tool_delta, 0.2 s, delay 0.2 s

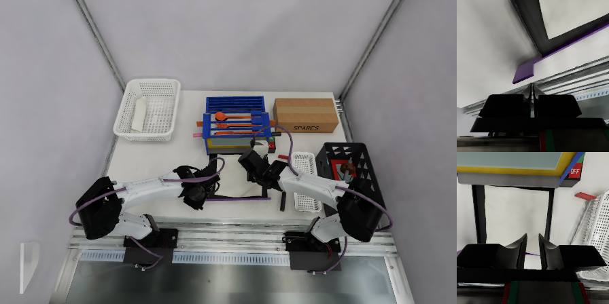R 102 869 417, -6 75 66, 100 1 7, 25. L -127 915 292, 7 99 15, 88 1 -48, 0. Camera 960, 0 86 51, 100 0 0

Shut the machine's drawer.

R497570489489503499500 L500500500
